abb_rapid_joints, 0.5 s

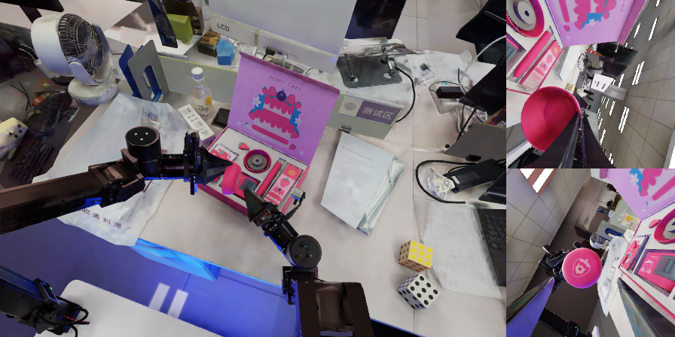R joints 17 110 35 89 -38 76, 378 -69 188, 54 82 17, 39 -6 -92, 87. L joints -26 97 66 18 35 -93, 409 -5 240, 46 -86 -23, 31 -9 95, 3. Camera 119 -162 756, 50 16 -85, 31 -95 0
T_ROB_R: MoveAbsJ [17.2,110.0,35.1,89.1,-38.2,76.2], vmax, fine, tool0;
T_ROB_R: g_MoveTo 86.8;
T_ROB_L: MoveAbsJ [-25.8,97.4,65.7,17.5,34.6,-92.8], vmax, fine, tool0;
T_ROB_L: g_MoveTo 3.4;

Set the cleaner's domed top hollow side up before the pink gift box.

T_ROB_R: MoveAbsJ [15.5,93.4,42.8,37.8,-32.6,55.3], vmax, fine, tool0;
T_ROB_R: g_MoveTo 87.8;
T_ROB_L: MoveAbsJ [-25.6,95.2,69.7,-7.6,26.8,-73.8], vmax, fine, tool0;
T_ROB_L: g_MoveTo 0.0;
